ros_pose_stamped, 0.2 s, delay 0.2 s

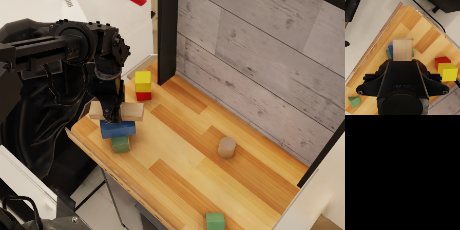R 239 103 89, -3 -2 -100, 80 60 -3, 29. Camera 33 -195 597, 42 36 -83, 65 -76 0
pose: {position: {x: 0.2394, y: 0.1029, z: 0.0894}, orientation: {x: -0.447, y: -0.894, z: 0.014, w: 0.010}}
gripper: {position: 0.0288}

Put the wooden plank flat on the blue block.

pose: {position: {x: 0.2313, y: 0.0993, z: 0.0839}, orientation: {x: -0.445, y: -0.895, z: 0.003, w: 0.010}}
gripper: {position: 0.0000}
